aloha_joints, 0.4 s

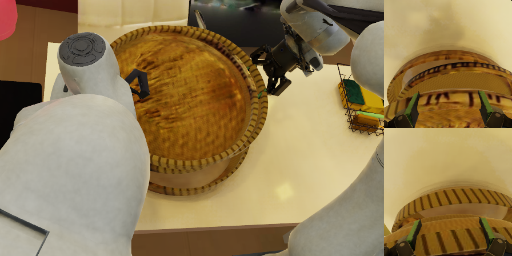R joints 3 20 -15 -119 34 121 44, 533 -308 119, -10 43 -90, -98 -21 1, 88. L joints -1 -27 -28 -166 -42 150 -112, 344 111 174, 16 -22 -96, 86 51 3, 87. Camera -118 201 942, 50 -30 -81, -16 -95 25
[-0.016, -0.474, -0.488, -2.902, -0.733, 2.626, -1.958, 1.00, 0.046, 0.354, -0.269, -2.074, 0.600, 2.108, 0.765, 1.00]

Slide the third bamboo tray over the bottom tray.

[0.033, -0.313, -0.564, -2.777, -0.673, 2.667, -2.067, 1.00, 0.055, 0.332, -0.269, -2.105, 0.612, 2.129, 0.775, 1.00]
